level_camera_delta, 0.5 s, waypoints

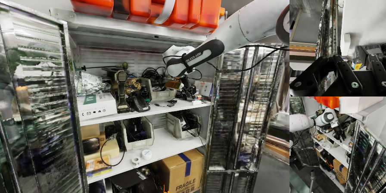R 307 162 754, 53 82 22, -39 1 92, 39. Camera 545, 0 21 98, 100 0 0

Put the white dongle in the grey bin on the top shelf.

R526543511501502500501
